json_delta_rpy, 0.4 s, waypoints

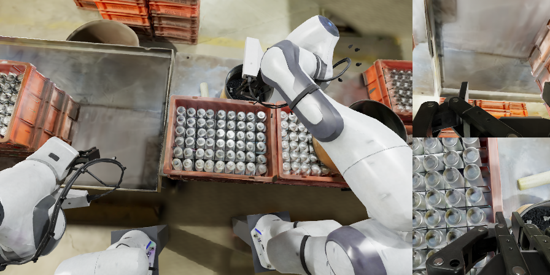R 529 -171 321, 1 43 -90, 97 -24 -10, 14. L 349 361 360, 48 1 -88, 1 100 2, 88. Camera 169 27 1027, 27 -8 -96, -10 -99 5

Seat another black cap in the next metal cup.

{"right": {"position": {"x": -95.2, "y": 53.2, "z": -18.5}, "rotation": {"roll": 14.4, "pitch": -7.4, "yaw": 29.5}, "grip": 0.00}, "left": {"grip": 1.00}}
